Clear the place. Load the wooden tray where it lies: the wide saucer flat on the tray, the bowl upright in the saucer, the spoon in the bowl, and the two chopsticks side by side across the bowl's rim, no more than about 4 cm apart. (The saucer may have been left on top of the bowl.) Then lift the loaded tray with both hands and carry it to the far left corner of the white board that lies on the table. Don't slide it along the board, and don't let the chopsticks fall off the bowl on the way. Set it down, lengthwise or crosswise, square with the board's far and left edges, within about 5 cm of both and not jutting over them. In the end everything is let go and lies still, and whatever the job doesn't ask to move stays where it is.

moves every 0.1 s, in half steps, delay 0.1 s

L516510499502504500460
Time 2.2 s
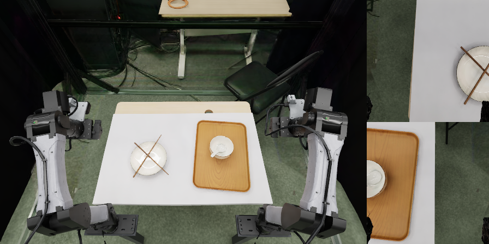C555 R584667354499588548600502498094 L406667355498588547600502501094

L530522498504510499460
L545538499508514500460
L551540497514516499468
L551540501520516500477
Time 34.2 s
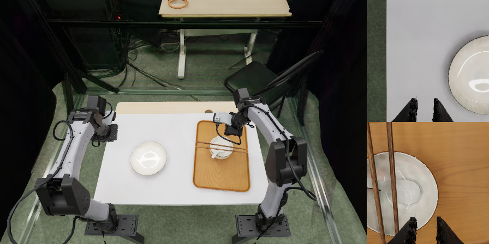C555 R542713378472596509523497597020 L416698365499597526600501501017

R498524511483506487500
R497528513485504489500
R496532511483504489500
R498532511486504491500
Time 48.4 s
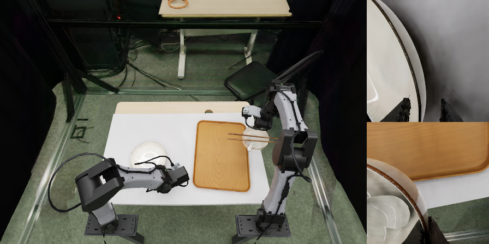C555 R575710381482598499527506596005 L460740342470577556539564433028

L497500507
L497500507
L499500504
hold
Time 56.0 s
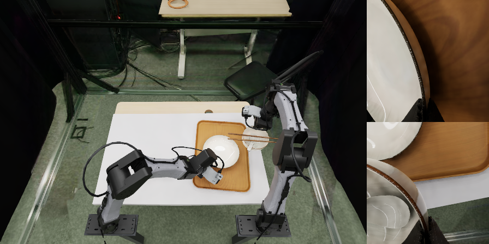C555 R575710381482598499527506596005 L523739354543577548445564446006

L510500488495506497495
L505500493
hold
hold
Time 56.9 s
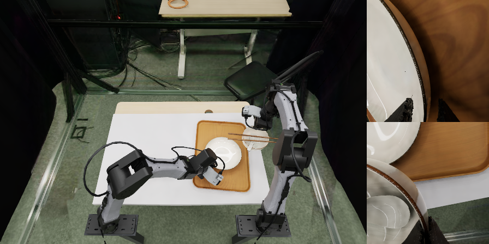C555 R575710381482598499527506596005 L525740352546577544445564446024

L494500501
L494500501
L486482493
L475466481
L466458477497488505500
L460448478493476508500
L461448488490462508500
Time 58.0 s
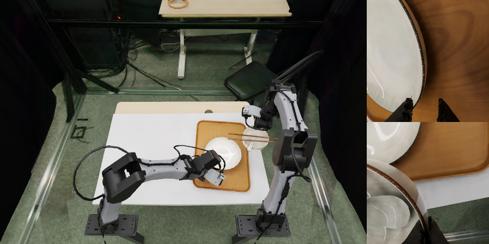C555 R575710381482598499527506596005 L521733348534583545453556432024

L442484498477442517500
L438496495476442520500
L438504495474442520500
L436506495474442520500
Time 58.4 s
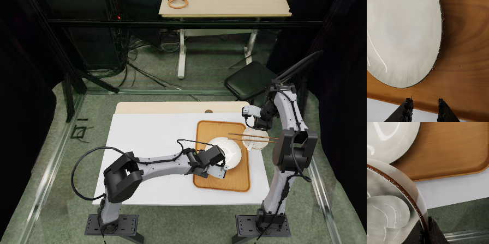C555 R575710381482598499527506596005 L519728348522588543471548417024

L434504496473442518500
L436500497473442516500
L434498500470440515500
L434498500468440513500
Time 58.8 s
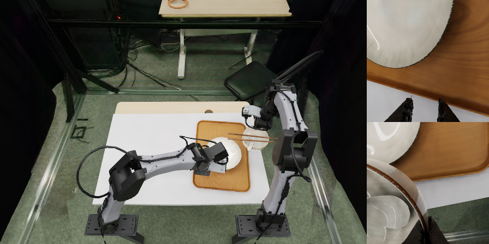C555 R575710381482598499527506596005 L515726348510592538491538408024

L436500495468442511500
L437500493467442509500
L441498490467444507500
L443496494466444505500
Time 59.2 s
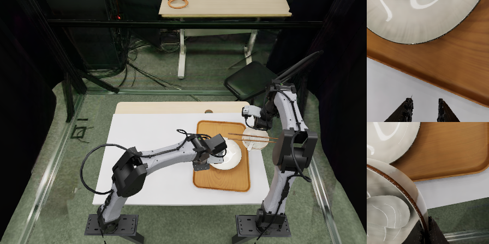C555 R575710381482598499527506596005 L510725349502596528516527405024

L445496493466444503500
R487494495498508500500 L448496495465444501500
R472488492496516499500 L450496494467444501500
R450496486494528499500 L454494496467444499500
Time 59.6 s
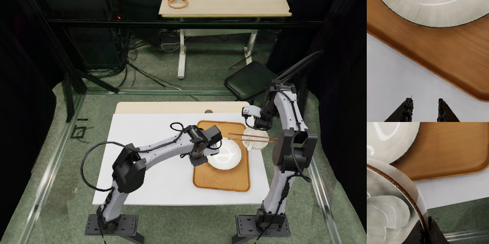C555 R575710381482598499529506596005 L506723351500599516540515410024

R432502480494534501500 L456492495467446497500
R418514473492540502500 L459492499469446497500
R418520471492546502500 L461492500468446495500
R421526476494550501500 L465492501470446492500
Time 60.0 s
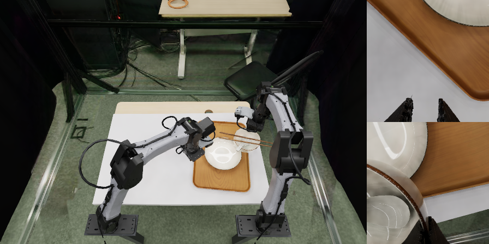C555 R566712379482598497541510591005 L502722354504600506562502421024

R422532482497552503500 L470490502471446490500
R427540485497552503500 L474490504473446489500
R434542490499552504500 L477488505475448487500
R452528496501540504500 L482488500479460490500
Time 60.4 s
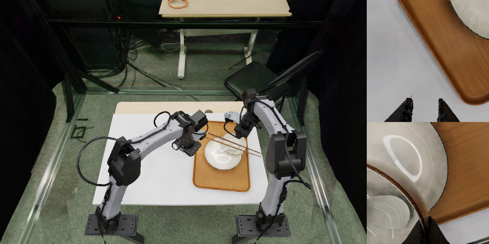C555 R554719375482598496559514579005 L500721357511599498579490439024

R469528500505532503500 L484488501483462489500
R481528506507522505500 L486488501485464489500
R486534503505518503500 L486486503487464486500
R486520501505510503500 L489480504492472490500
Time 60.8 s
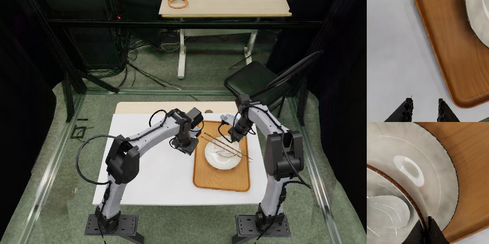C555 R551725374481598498570515570005 L498722358515599493587483455024

R486518503505506503500 L491474508493472487500
R488520501 L493470508495474485500
R489522496 L491470508495472485500
R489524494 L490470508495472487500
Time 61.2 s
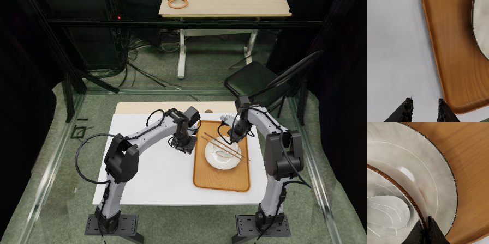C555 R551728375481598500572514568005 L498723359520598491591478466024

R489520494 L491470506497478488500
R489516494 L493474506497474486500
R489512494 L491478508496470482500
R489510494 L492480510498466480500
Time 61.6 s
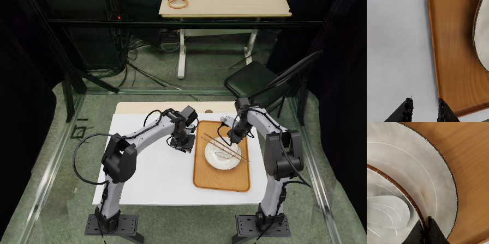C555 R551730375481598501572513568005 L498724361525597492594474476024

R488510492 L494476511499474484500
R490508492 L498470509501482487500
R493504495 L501468506502490489500
L496468501500492492500
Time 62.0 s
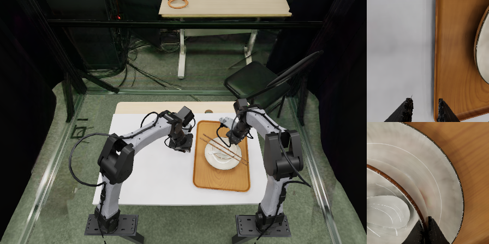C555 R549731374480598500572514568005 L498725362530595494594470486024

L494470499501494494500
L491470498501494494500
L491474498501496496500
L493486497
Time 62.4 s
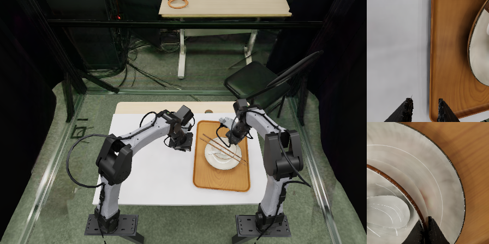C555 R549731375480598501572514567005 L498722362532595496594467488024

L496498499
L497506497
L497508497
L497508497
L495506497
L498506498
L498504498
L498504498
L498504500
L500504500
R500502500
R502506500
R502506500
R500506500
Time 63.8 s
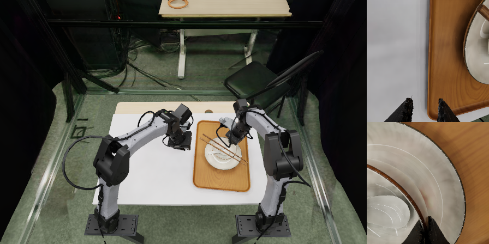C555 R549731374480598500572514567005 L497720362534594497593466488024

R500504502
R500504502
R500504502
R500504502
R500504502
R500504502
R500504500
R500504500
R502504500
R502504500
hold
R500504500500500500520 L506506511
R500504500500500500520 L513510522
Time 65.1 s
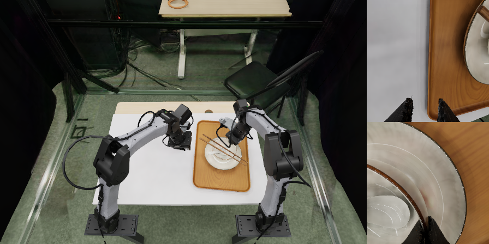C555 R549731374480598500572515567008 L497720362533594496593466489024

R502482502500500500513 L521520532
R505458505 L526524537
R513440503498508498500 L526534535
R520424498496516499500 L528538535
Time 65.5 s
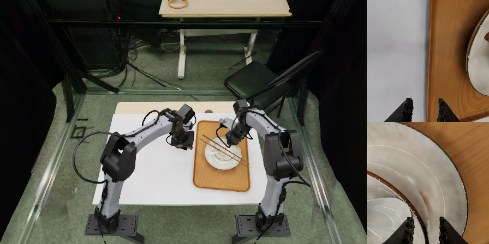C555 R548730375479598501572515568024 L500726365532595494594468489024

R539438479488530501500 L523524530505500495500
R554454466484542501500 L520504528509500494500
R565472459480550504500 L520486524510500492500
R566484453478552505500 L518480525510500492500
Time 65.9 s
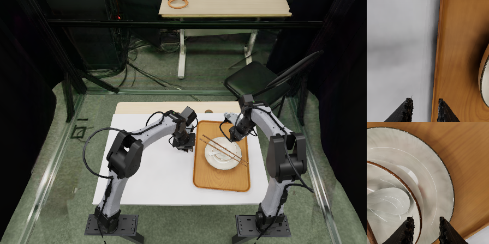C555 R553723375477597503580517558024 L501732366529595491595470490024

R562498448477552507500 L517484523510500492500
R558502447477552507500 L515484521509500492500
R557504451479552509500 L512488518507500494500
R554504456481552508500 L509490512505500495500
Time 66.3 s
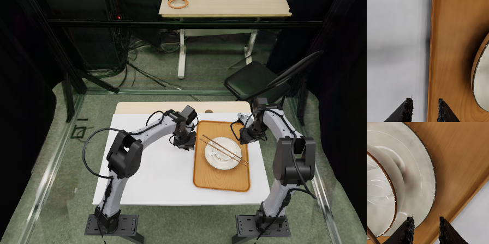C555 R563724370474597502591524535024 L502731368531595494594468489024

R536500468485538507500 L504496507
R531502475489534506500
R528502478491530506500
R530506477491532506500 L499502496
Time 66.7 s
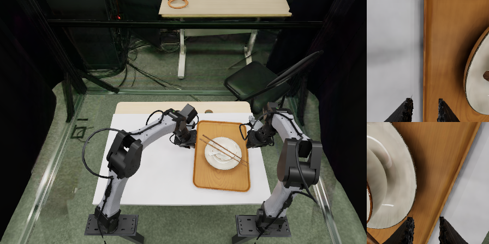C555 R569726366470596501594529515024 L503730370533594496594467489024

R528500486495526503500 L499502496
R521502491498522502500 L499502496
R515504495498520502500 L499502494
R515506495498520502500 L499502494
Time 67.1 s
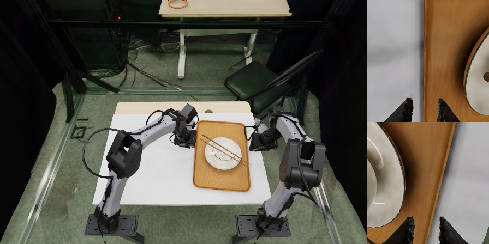C555 R572728363468595501595532503024 L503730370533594496594467489024

R516506497498520502500 L499502496
R516506497498520502500 L499502496
R515506495498520502500 L499502496
R514502497500516502500 L499502496
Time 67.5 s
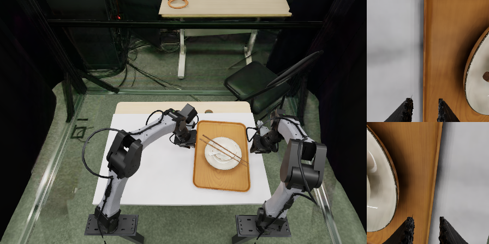C555 R574730362466594502594534495024 L503730370533594496594466489024

R510496500500510500500 L499502496
R509492502500506500500
R507492503
R506492501
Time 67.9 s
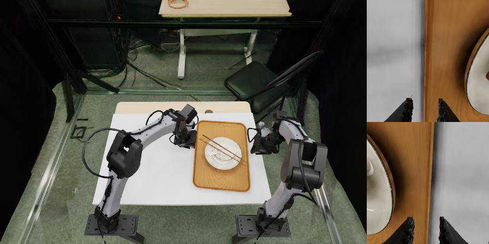C555 R574731361465594503593535491024 L503730369533594496594467489024

R508492500
R506492501
R506492501
R502492502
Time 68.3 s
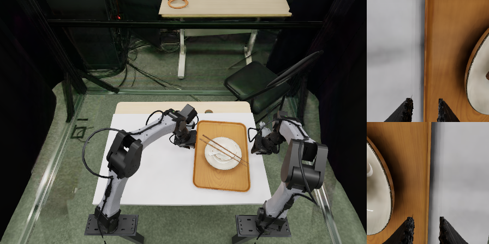C555 R575731361465594504593535490024 L503730369533594496594467489024

R502494502
R502494502
R502496500
R501498496
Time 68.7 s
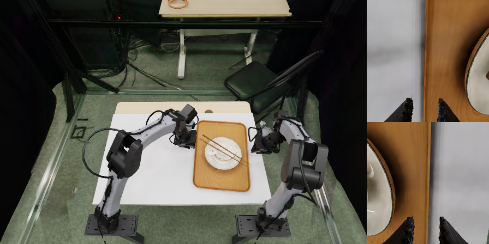C555 R575730362465594505593535490024 L503730369533594496594467489024

R501500494
R501500494
R501500494
R501502496
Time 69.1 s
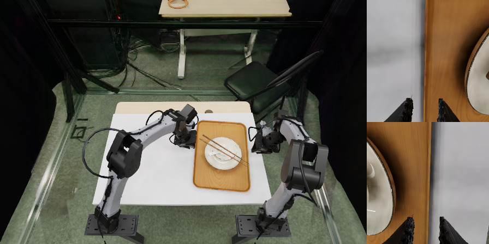C555 R575730362465594504593535490024 L503730369533594496594467489024

hold
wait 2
R492524502 L506522501
R486542503 L513540501
R484546503 L515542503
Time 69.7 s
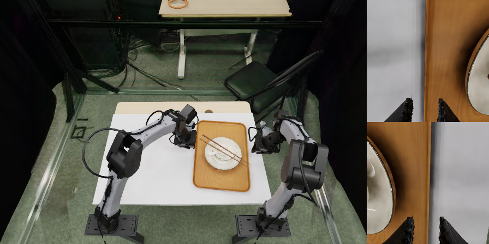C555 R575730362465594504593535489024 L503731369533594496594467489024

R485556505 L517548504
R483558508 L519550504
R483560508 L518550500
R485560507 L518544500
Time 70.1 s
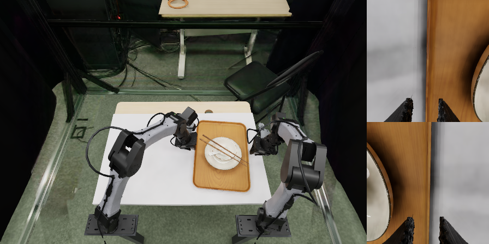C555 R574734361465594505593535489024 L504735370534594496593466488024

R487556507 L516538501
R487554507 L515536501
R487554505 L513536501
R486554503 L512538499
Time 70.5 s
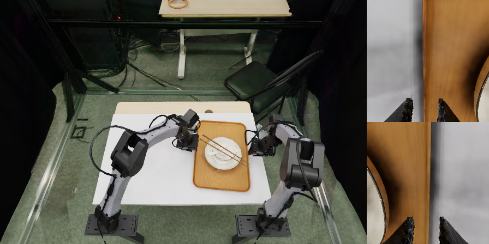C555 R573737362466594505593535489024 L506739370534594496593466487024

R486552501 L510538500
R488546501 L508532498
R490540500 L506526499
R492538500 L506522499
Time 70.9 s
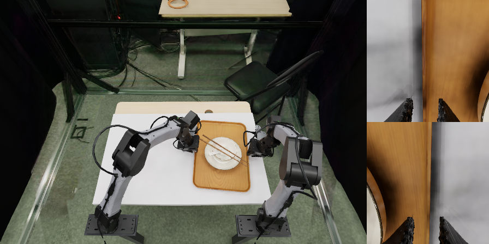C555 R572739363466594506593535489024 L507741370534594496593466487024

R491536498 L506520499
R491536496 L504520499499496504500
R493530495 L504522499497496505500
R496516501 L502518500
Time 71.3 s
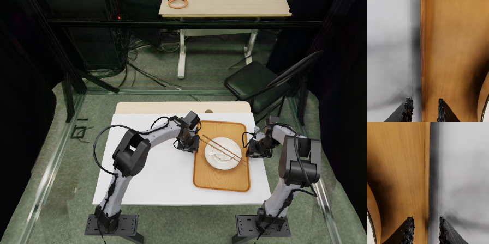C555 R571742362466594504593535489024 L507742369534594496593466488024

R501506504 L501510504
R500506502 L501504506
R500506502 L501504506
R498506502 L501504504
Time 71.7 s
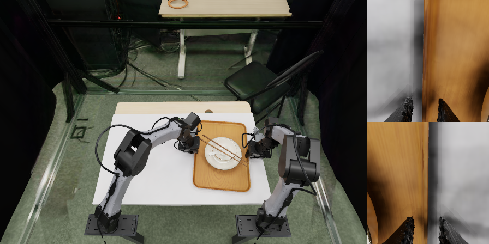C555 R571743362465594503593535489024 L507743369534594495593466490024

R500506502
R500506502
R498506502
R498506502
R500506502
R500506502 L498502498
R500506502 L498502498
R500506502 L496504499
R500506502500500500476 L498504498500500500476
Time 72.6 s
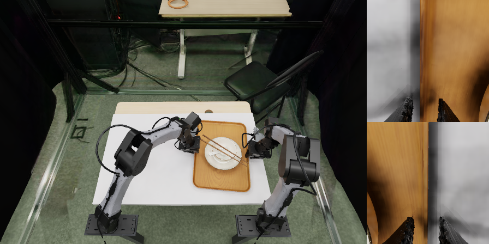C555 R571743362465594503593535488024 L508743370534594495593466490024

R500506502500500500476 L498502498500500500476
R500504500500500500492 L498498498500500500492
R502504498
R502504498
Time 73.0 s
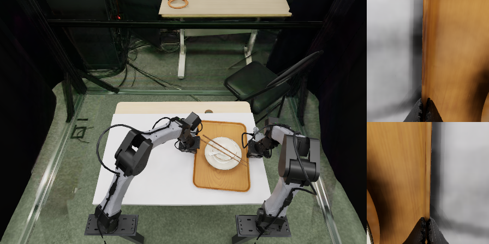C555 R570743363465593504593536489004 L508744370533594495594466490005

R501504496
R502494498 L498488498
R500484498 L498478498
R500474498 L498468498
R500462498 L498456500
R500448498 L498442500
R500434498 L498428500
R500434498 L500430500
R502438500 L500436502
R502444502 L500444502505500497496
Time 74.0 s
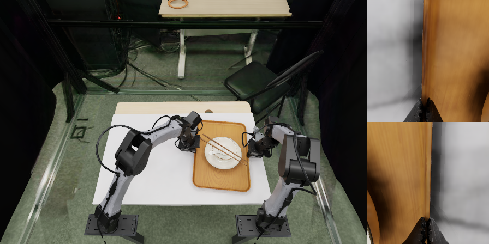C555 R570742362464593503593536489004 L507742369532595494594468491005

R504446501 L503446503505500495496
R505446503 L503446503507502494496
R503446503 L503446503507502494496
R503448503 L501448506507502496496
